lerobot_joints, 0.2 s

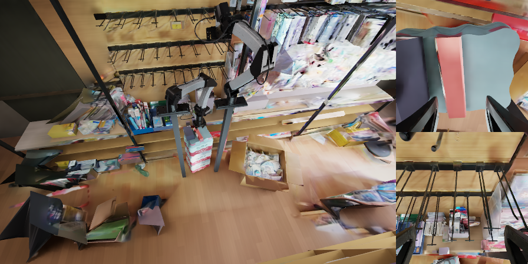R joints 24 53 66 -49 20 13, 274 -132 806, 83 -1 -55, 0 -100 2, 98. L joints -57 186 71 27 -3 -68, 140 -9 103, 6 0 -100, 20 -98 1, 53. Camera -742 163 1234, 59 -11 -80, -18 -98 0
{"right_j1.pos": 23.7, "right_j2.pos": 52.9, "right_j3.pos": 65.6, "right_j4.pos": -48.7, "right_j5.pos": 19.7, "right_j6.pos": 12.8, "right_grip.pos": 100, "left_j1.pos": -57.1, "left_j2.pos": 185.9, "left_j3.pos": 71.3, "left_j4.pos": 26.6, "left_j5.pos": -3.0, "left_j6.pos": -68.4, "left_grip.pos": 54}

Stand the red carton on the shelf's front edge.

{"right_j1.pos": 23.7, "right_j2.pos": 52.9, "right_j3.pos": 65.6, "right_j4.pos": -48.7, "right_j5.pos": 19.7, "right_j6.pos": 12.8, "right_grip.pos": 100, "left_j1.pos": -56.7, "left_j2.pos": 189.0, "left_j3.pos": 73.7, "left_j4.pos": 25.3, "left_j5.pos": -0.2, "left_j6.pos": -70.0, "left_grip.pos": 54}
